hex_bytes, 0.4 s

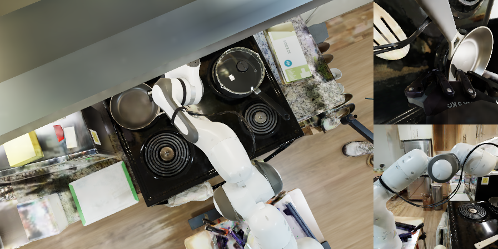R -142 1188 293, -45 87 -18, -80 -49 -36, 36. Camera 1271, 0 99 14, 100 0 0

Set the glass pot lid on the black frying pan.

8018097F98008008009A5
